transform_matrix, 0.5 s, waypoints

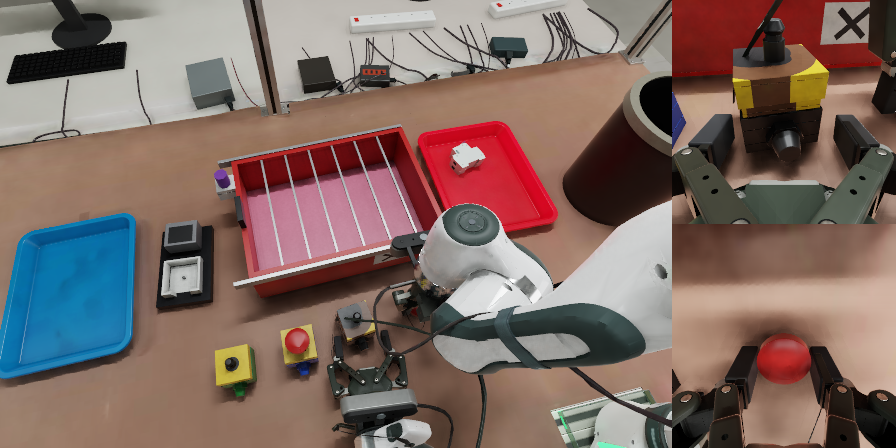R 323 -226 14, 0 0 -100, -1 -100 0, 46. L 291 -88 17, 96 -9 -26, -9 -100 0, 83. Camera 143 -7 790, 47 -10 -88, -22 -98 -1
right matrix: 1.000 -0.008 -0.002 0.323 -0.008 -1.000 0.001 -0.226 -0.002 -0.001 -1.000 0.014; gripper: 0.046
left matrix: 0.259 -0.094 0.961 0.291 -0.027 -0.996 -0.090 -0.088 0.966 -0.002 -0.260 0.017; gripper: 0.083

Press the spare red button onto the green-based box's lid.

right matrix: 1.000 -0.008 -0.002 0.324 -0.008 -1.000 0.000 -0.225 -0.002 0.000 -1.000 0.034; gripper: 0.006
left matrix: 0.259 -0.092 0.961 0.291 -0.027 -0.996 -0.089 -0.087 0.965 -0.003 -0.261 0.017
